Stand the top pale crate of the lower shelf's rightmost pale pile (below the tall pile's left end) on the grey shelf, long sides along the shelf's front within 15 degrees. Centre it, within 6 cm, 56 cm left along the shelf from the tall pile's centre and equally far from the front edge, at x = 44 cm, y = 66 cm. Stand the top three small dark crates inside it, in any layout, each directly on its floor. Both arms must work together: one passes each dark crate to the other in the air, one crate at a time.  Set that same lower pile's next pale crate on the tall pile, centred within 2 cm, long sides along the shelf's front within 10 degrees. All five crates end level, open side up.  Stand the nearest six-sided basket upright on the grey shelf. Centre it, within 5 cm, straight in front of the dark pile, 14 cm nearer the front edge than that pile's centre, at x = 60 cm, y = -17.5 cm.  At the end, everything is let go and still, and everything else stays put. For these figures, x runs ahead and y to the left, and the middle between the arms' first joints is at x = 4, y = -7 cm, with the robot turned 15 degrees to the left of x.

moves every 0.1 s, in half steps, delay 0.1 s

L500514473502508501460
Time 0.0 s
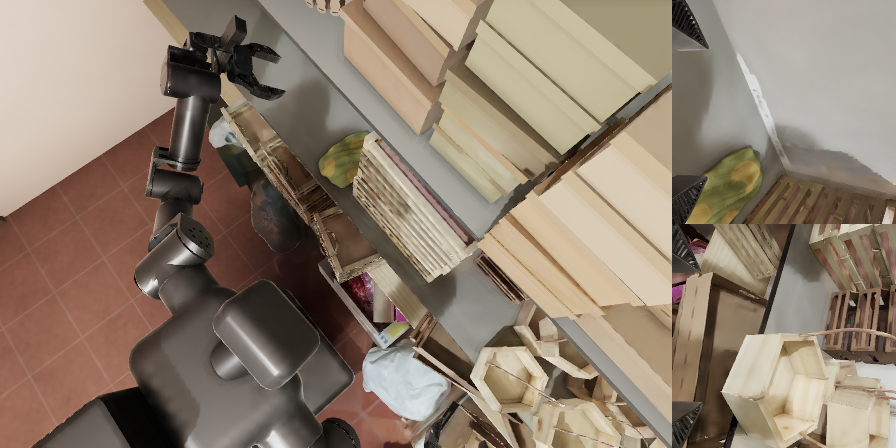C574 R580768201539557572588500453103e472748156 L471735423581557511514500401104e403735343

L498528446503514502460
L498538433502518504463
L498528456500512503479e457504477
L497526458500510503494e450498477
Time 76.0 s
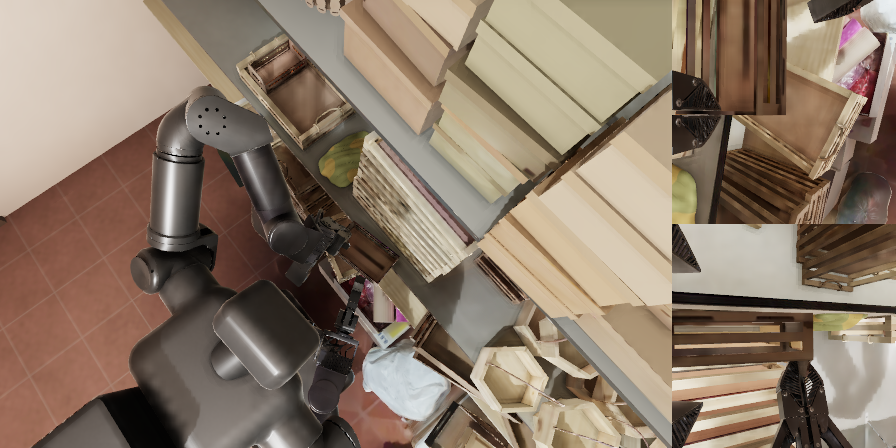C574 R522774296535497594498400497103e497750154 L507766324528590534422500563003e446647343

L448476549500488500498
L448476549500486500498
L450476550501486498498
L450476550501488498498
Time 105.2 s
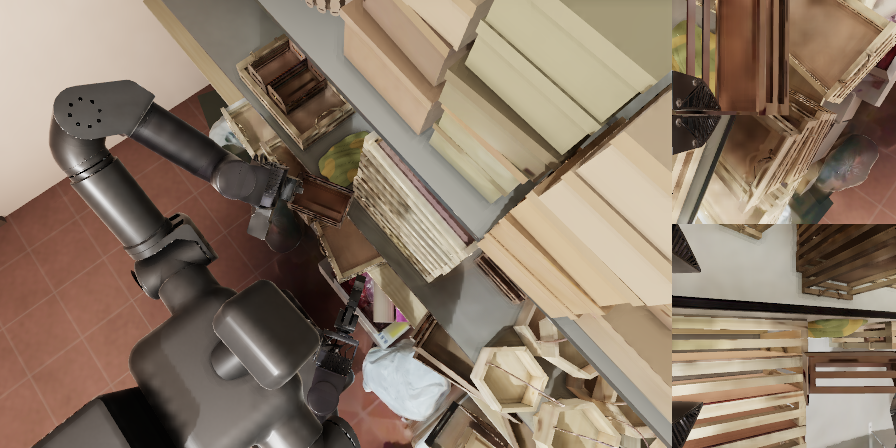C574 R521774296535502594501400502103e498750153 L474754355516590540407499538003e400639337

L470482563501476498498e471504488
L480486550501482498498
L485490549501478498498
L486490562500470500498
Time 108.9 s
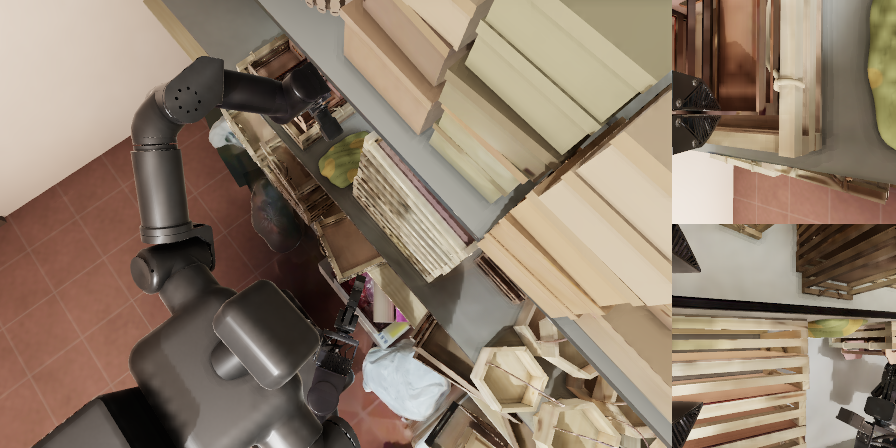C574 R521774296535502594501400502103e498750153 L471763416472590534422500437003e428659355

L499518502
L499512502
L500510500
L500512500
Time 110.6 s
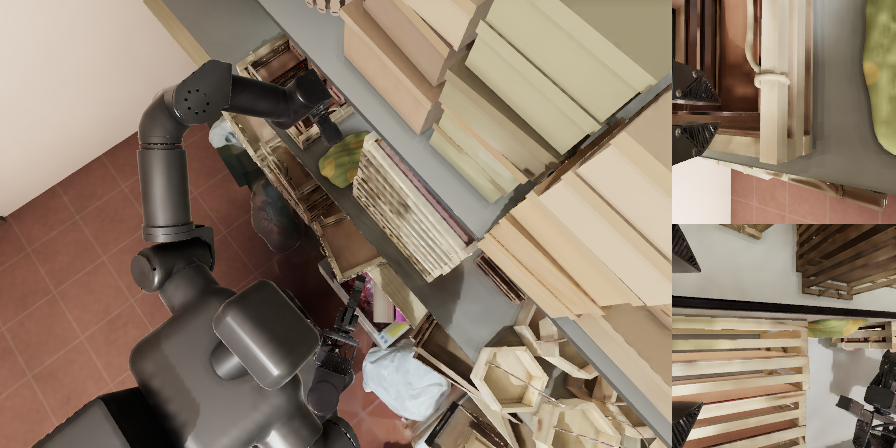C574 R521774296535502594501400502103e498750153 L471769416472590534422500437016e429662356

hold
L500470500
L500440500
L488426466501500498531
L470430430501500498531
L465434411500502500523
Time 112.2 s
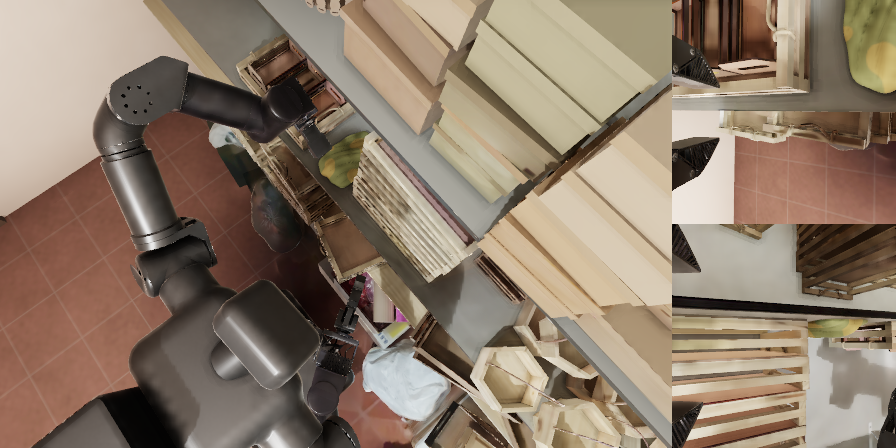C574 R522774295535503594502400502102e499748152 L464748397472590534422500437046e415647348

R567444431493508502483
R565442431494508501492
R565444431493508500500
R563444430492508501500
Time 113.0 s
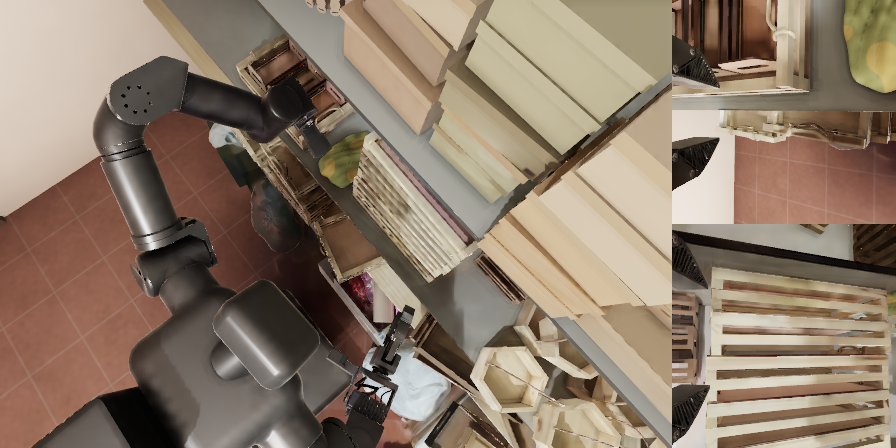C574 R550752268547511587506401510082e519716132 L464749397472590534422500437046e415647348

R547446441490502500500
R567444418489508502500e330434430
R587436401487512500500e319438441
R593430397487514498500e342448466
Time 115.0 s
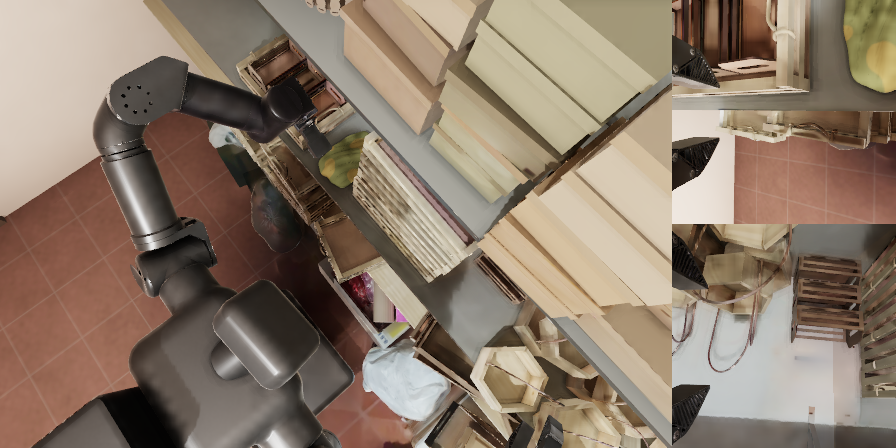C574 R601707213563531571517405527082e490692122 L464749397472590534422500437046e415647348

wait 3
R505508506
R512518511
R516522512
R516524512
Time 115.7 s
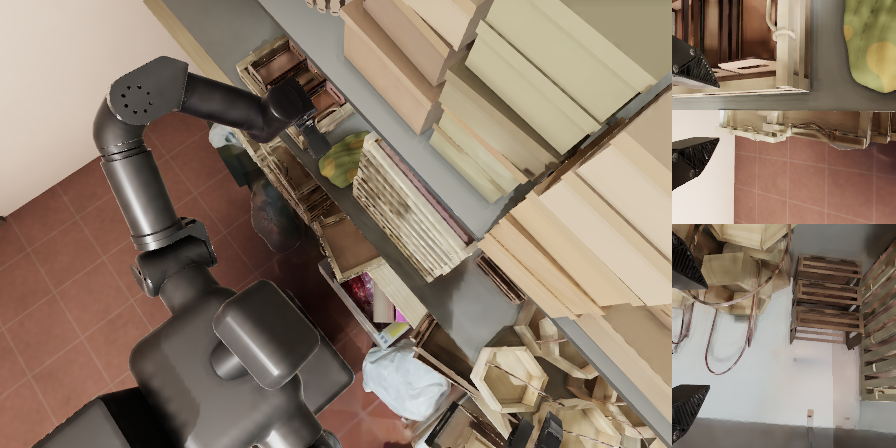C574 R602709215563531571516405527082e492692122 L464749397472590534422500437046e415647348

R516524512
R513522510
R514522508502500501474
R516524509502500501474
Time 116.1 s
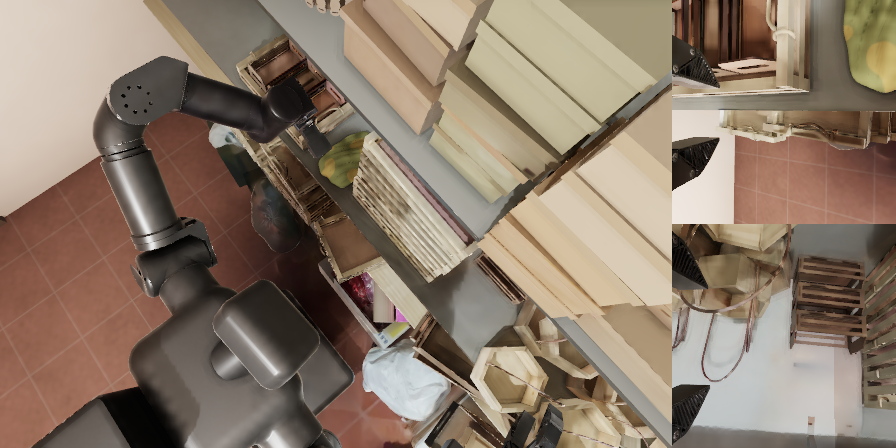C574 R605713217563531571516405527080e496692122 L464749397472590534422500437046e415647348

R517524510499500502479
R514522511499500502493
R513520510
R511520508
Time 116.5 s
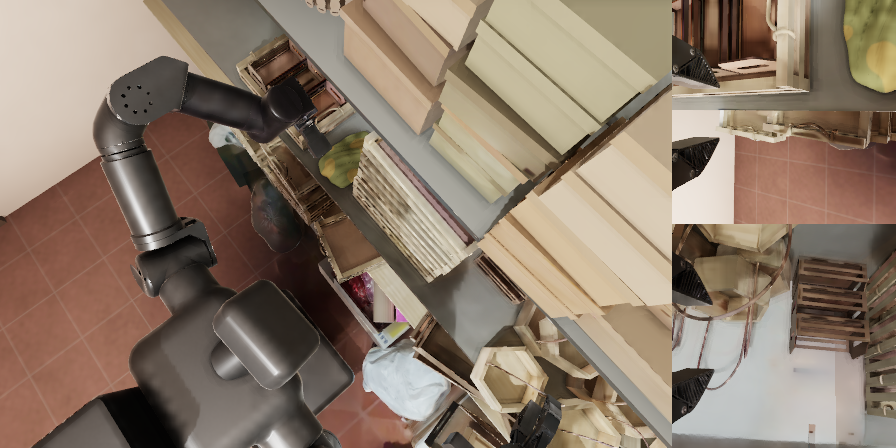C574 R608717220563531572516405527057e500693122 L464749397472590534422500437046e415647348

R511516506
R511514506
R511512506
R508512506
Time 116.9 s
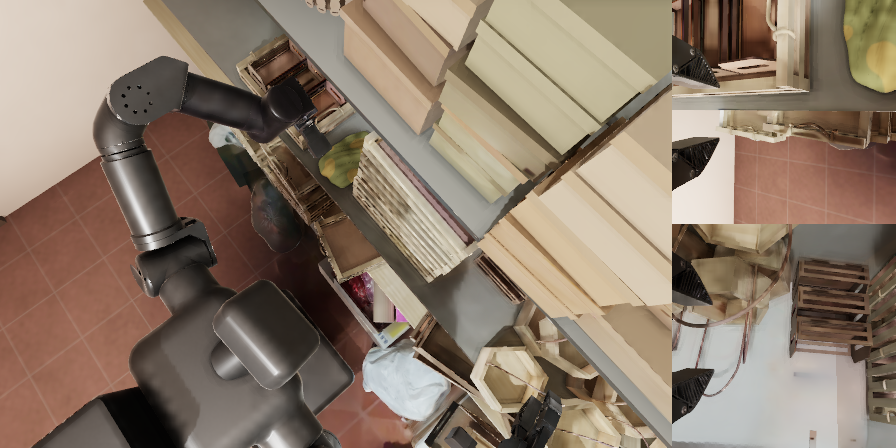C574 R610720221563531572516405527057e503693123 L464749397472590534422500437046e415647348

R508510506
R508510506
R506508505
R508508503
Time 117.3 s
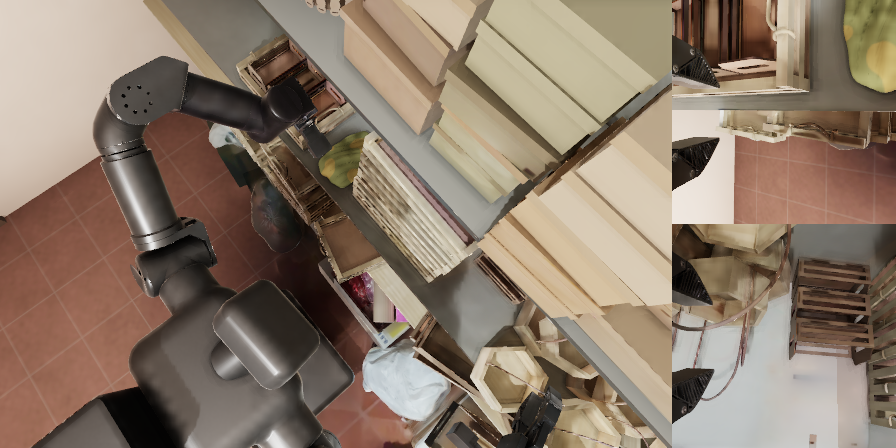C574 R611721223563531572516405527057e505693123 L464749397472590534422500437046e415647348

R506508502
R506508502
R506508502
R508508503
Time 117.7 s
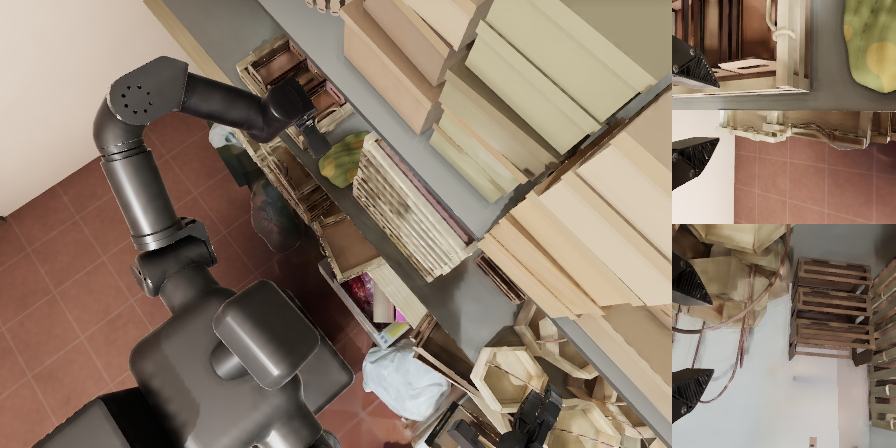C574 R612722224563531572516405527057e507693123 L464749397472590534422500437046e415647348

R506508502
R505506504e504510501
R506506502
R508504503
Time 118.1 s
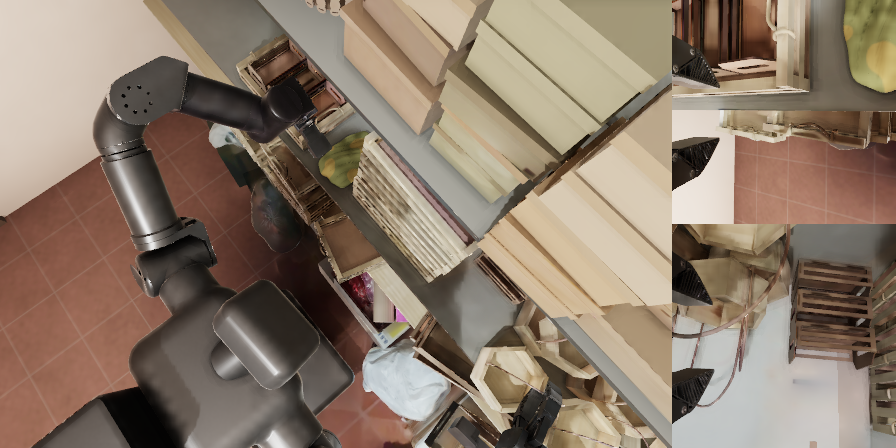C574 R613724225562531572517405527057e508693124 L464749397472590534422500437046e415647348

R508506503
R506506502
R504502501
hold
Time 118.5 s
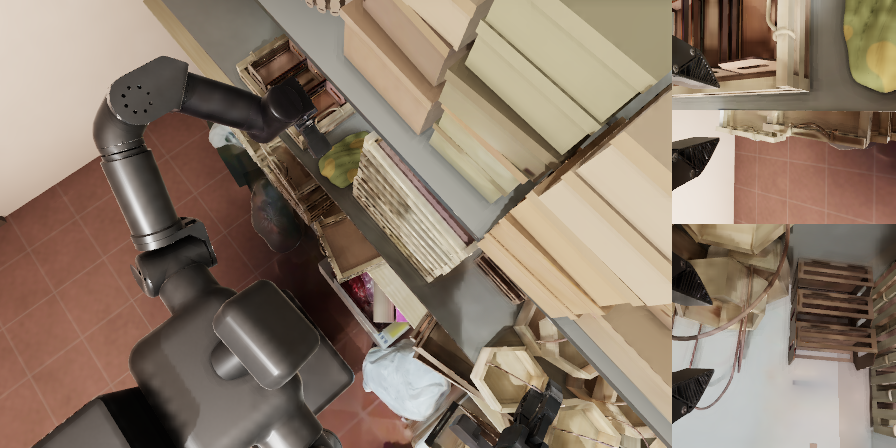C574 R614725226562531572517405527057e509694124 L464749397472590534422500437046e415647348

hold
hold
R501500498500502500460
R501500498500502500460
R499500502500500500460
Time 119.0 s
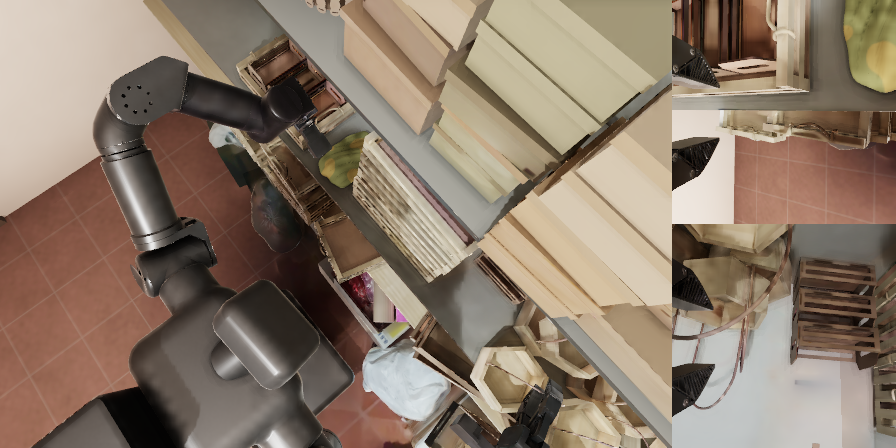C574 R614724226563531571517405527039e509694124 L464749397472590534422500437046e415647348

R501500498500500500470
R500502500500500500482
R500504497500500500492
R500502497500500500492
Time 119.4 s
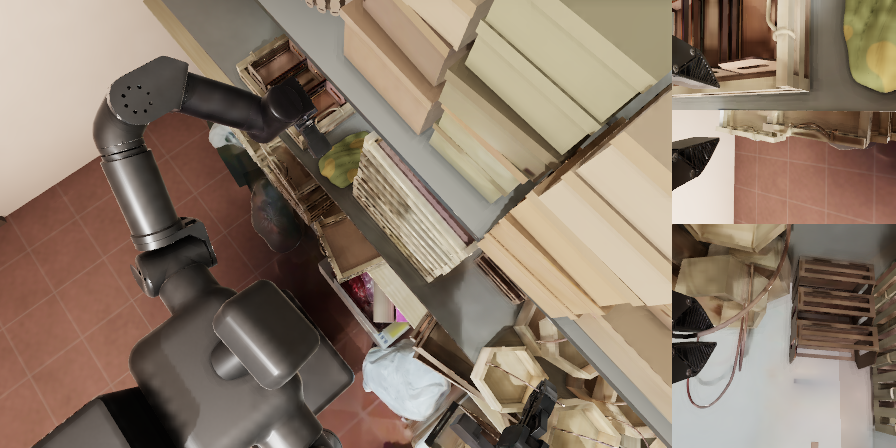C574 R614724226563531571516405526008e509694124 L464749397472590534422500437046e415647348

R498502499500500500492
R497490498
R495478496
R475458524
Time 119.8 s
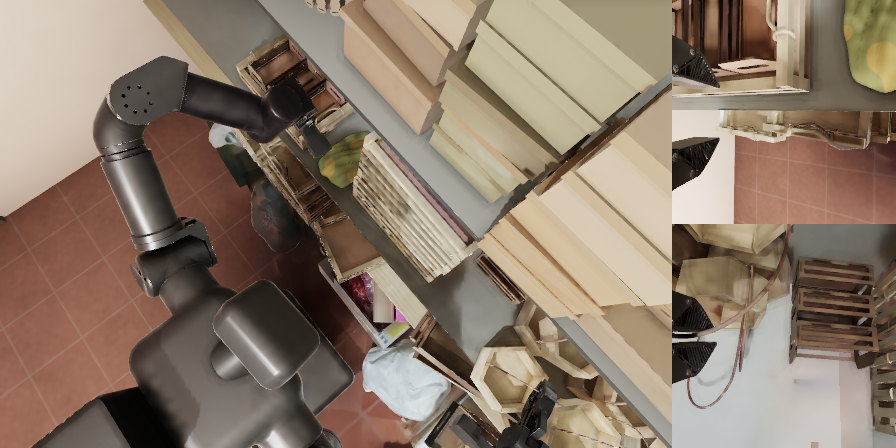C574 R614724225563532571517405527008e509694124 L464749397472590534422500437046e415647348

R451438555
R435430576
R437430573
R453448555
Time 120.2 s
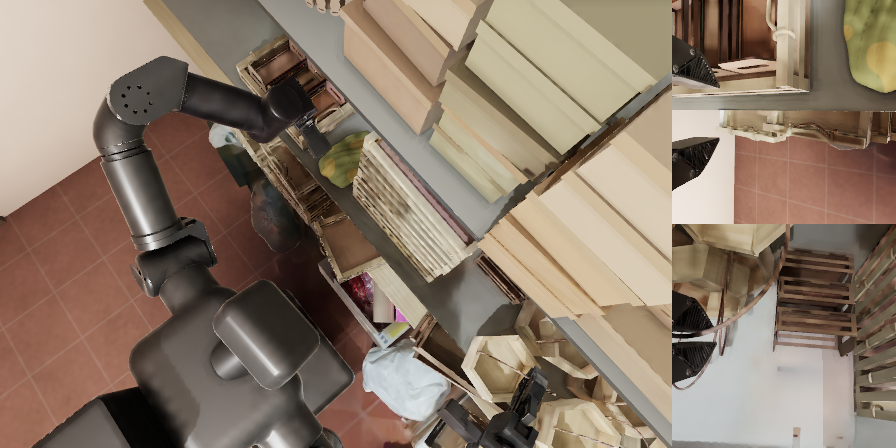C574 R605715234563533570518406527008e508695124 L464749397472590534422500437046e415647348

R470466540e512514504
R482478527e514514505
R481476528
R481478528501496498493
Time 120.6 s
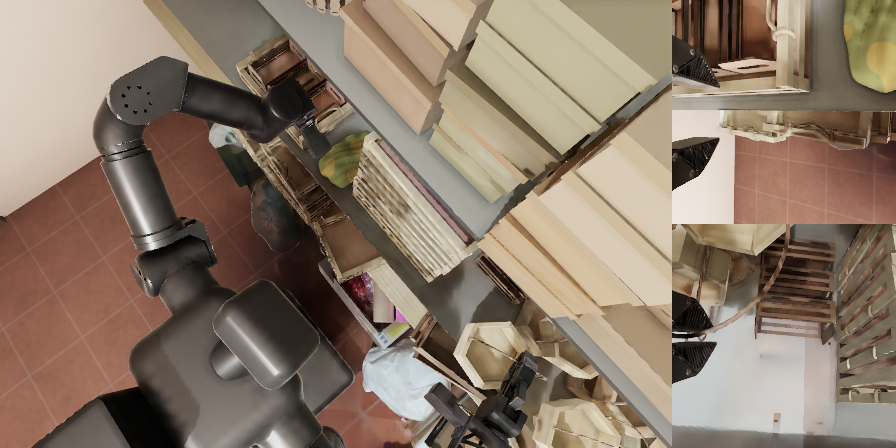C574 R599710241563532571518405527008e510696124 L464749397472590534422500437046e415647348

R481478528
R488480519
R490490523502496497493
R495498526502494497493
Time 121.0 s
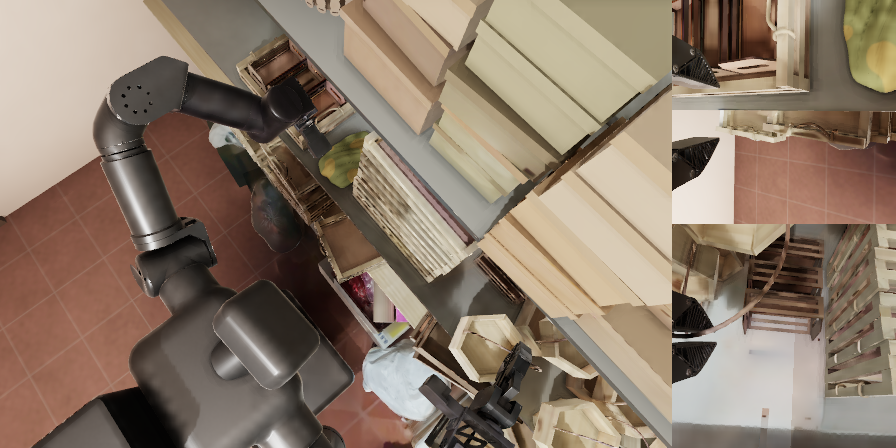C574 R596708245562532572517405527008e513696125 L464749397472590534422500437046e415647348

R493504532501494498493
R494506531500494500493
R493504532501494498493
R494504531501494498493
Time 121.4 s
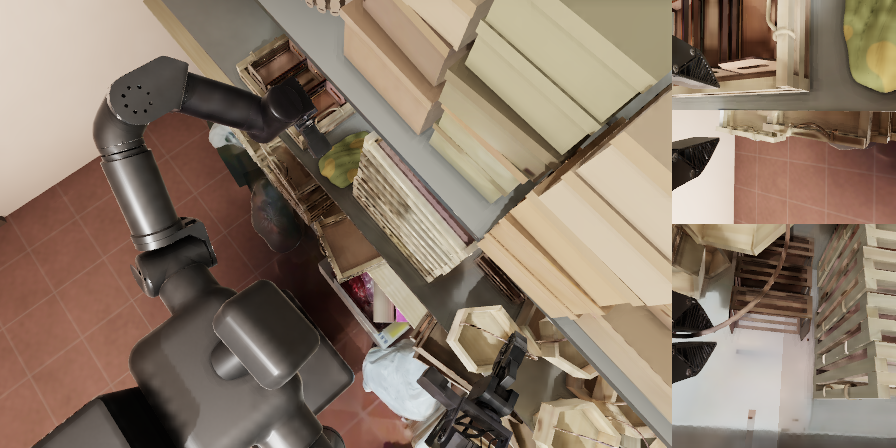C574 R595710251559532574516405528008e518695126 L464749397472590534422500437046e415647348

R496502519
R500504517501496498493
R502508521501494498493
R500512527501494498493
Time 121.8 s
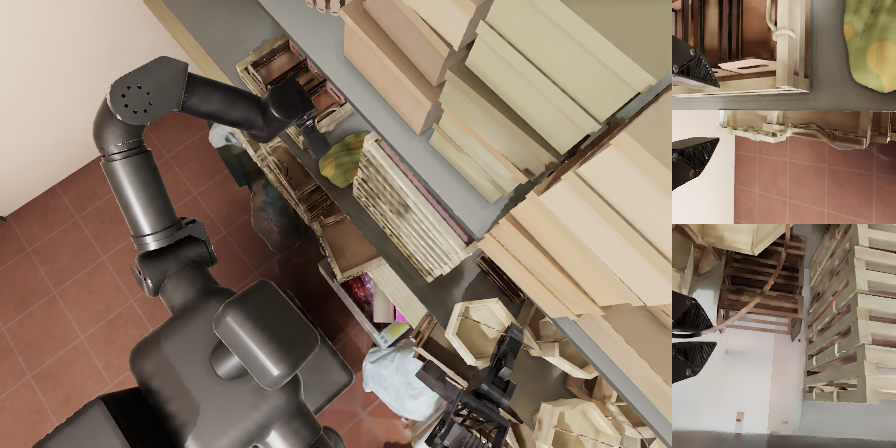C574 R595712255557532576515405528008e522694128 L464749397472590534422500437046e415647348

R498510529501494498493
R498512529501494498493
R500512527501494498493
R500512527500494500493
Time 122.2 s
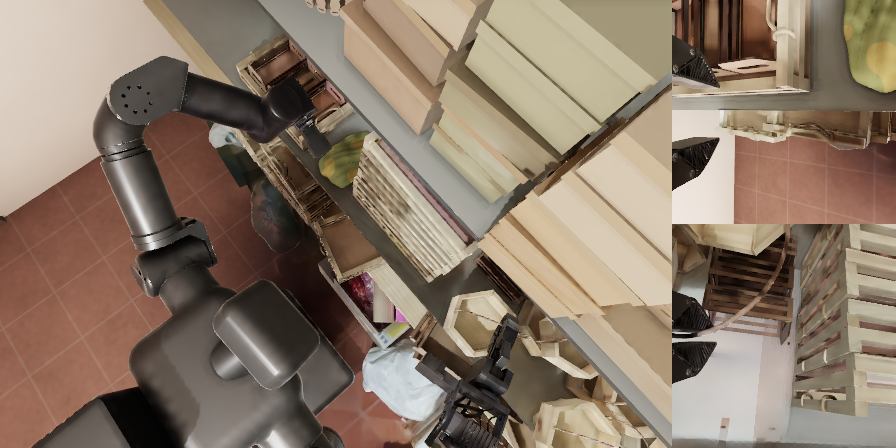C574 R595715260554532578513405529008e527693130 L464749397472590534422500437046e415647348

R500504517
R500502517503496500493
R501506518503494500493
R499508522501494498493
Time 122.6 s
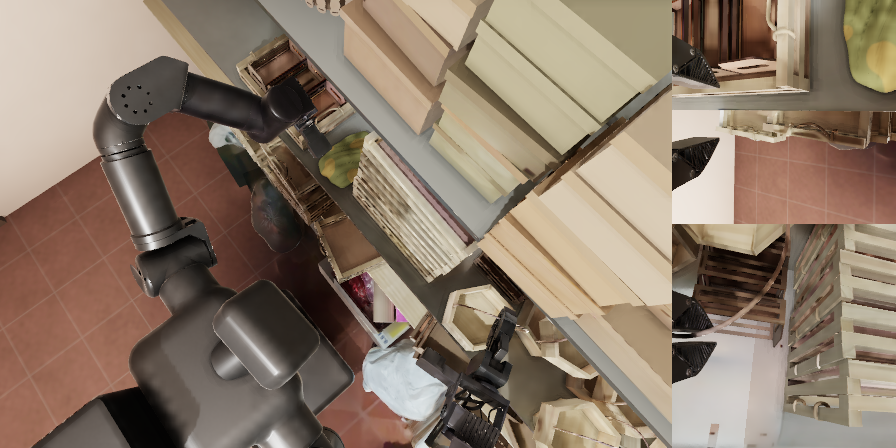C574 R595717264552532579513405529008e530693132 L464749397472590534422500437046e415647348

R500506520
R498504519501496498493
R500504517
R501502516501496498493
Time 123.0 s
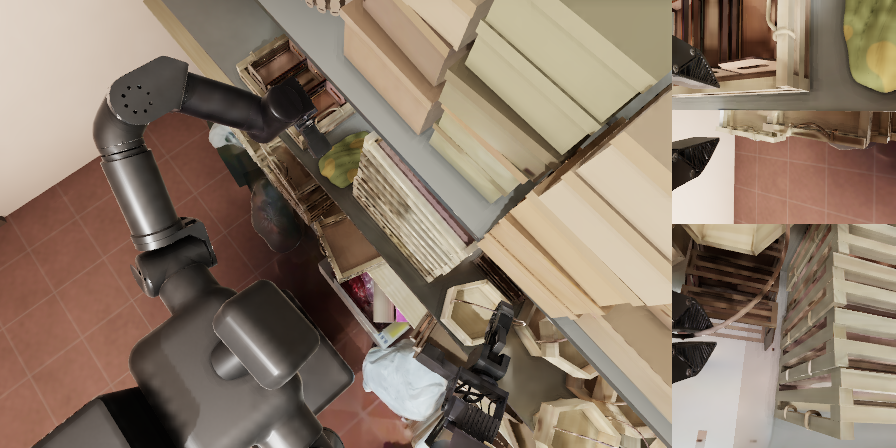C574 R594720267550532581512405530008e534692134 L464749397472590534422500437046e415647348

R499502514
R499500512501496498493
R499500512
R500498513
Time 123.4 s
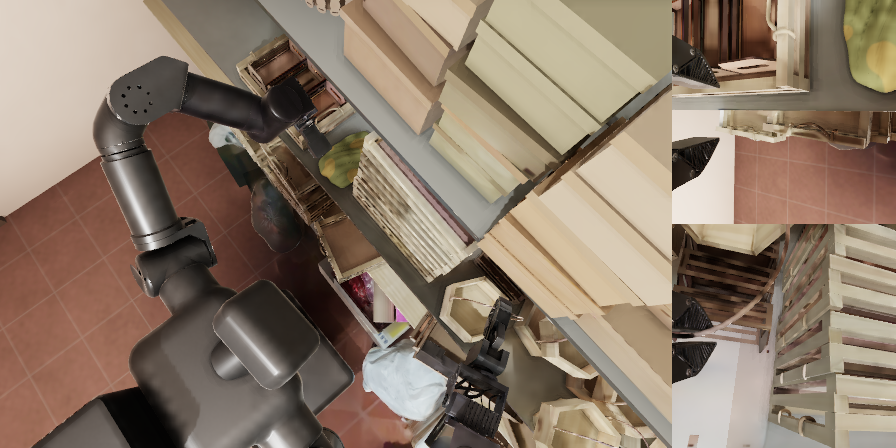C574 R594721269548532582511405530008e536692135 L464749397472590534422500437046e415647348

R499498512503498500493
R500498510
R500500510501496498493
R498498509
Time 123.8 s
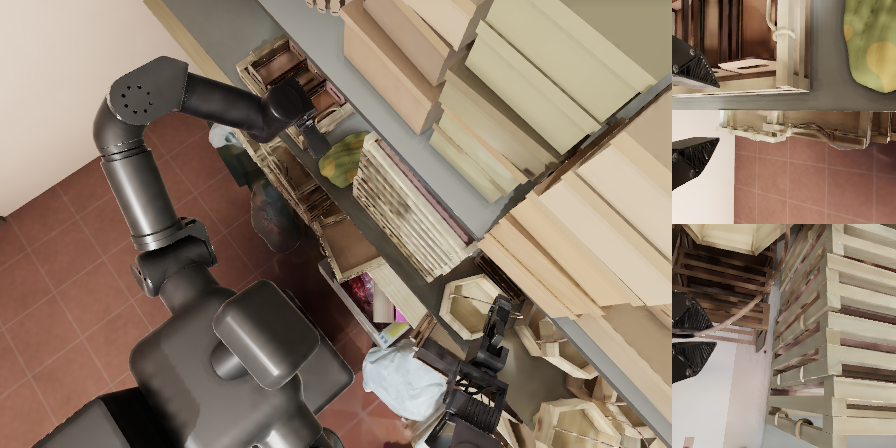C574 R594722271547532582511405530008e537692136 L464749397472590534422500437046e415647348

R500498507
R499500504
R500502503
R500502503
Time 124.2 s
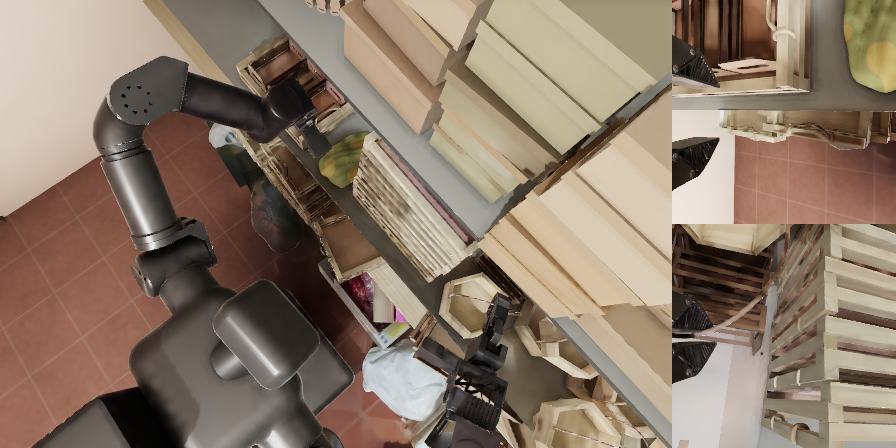C574 R594723272546532583511405531008e538692137 L464749397472590534422500437046e415647348

R500502503
R500502503
hold
hold
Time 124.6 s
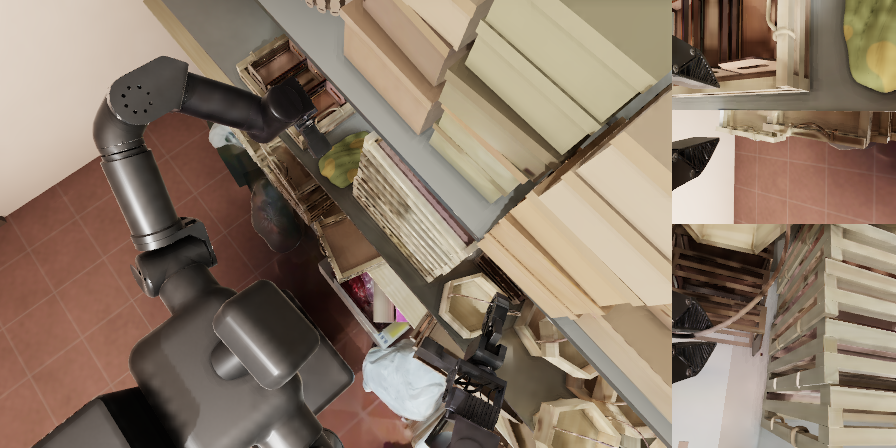C574 R594724272546531583510405530008e538692137 L464749397472590534422500437046e415647348

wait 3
R500502500500500500540
R500500500500500500540
R500498500500500500537
R500496500500500500519
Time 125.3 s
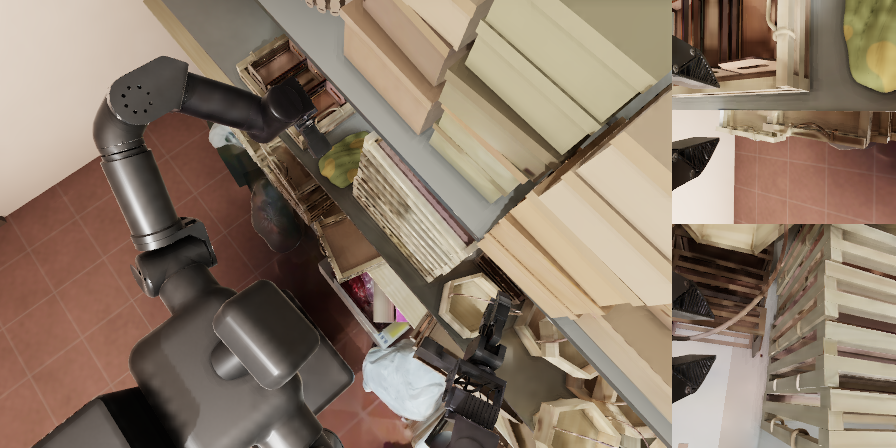C574 R594725272546531583510405530038e538692137 L464749397472590534422500437046e415647348

R500496500502500501507
R500496500
hold
hold
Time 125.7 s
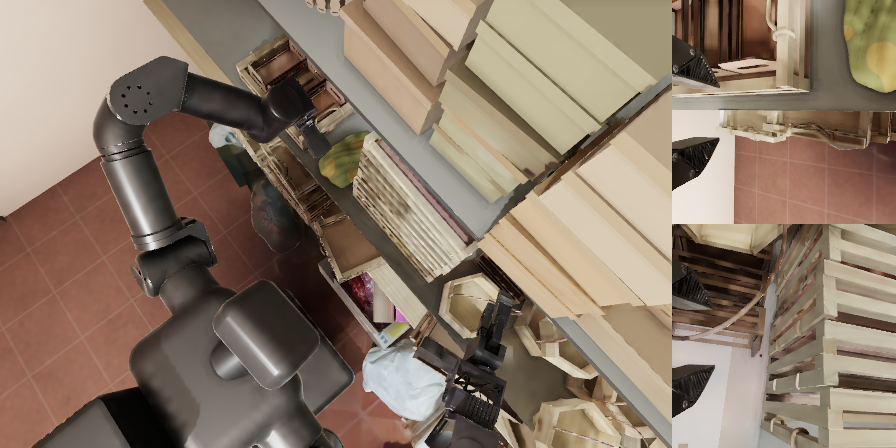C574 R594724272546531583511405530050e537692136 L464749397472590534422500437046e415647348

hold
R486480475
R472462451
R467448440
R467448440
R469448439
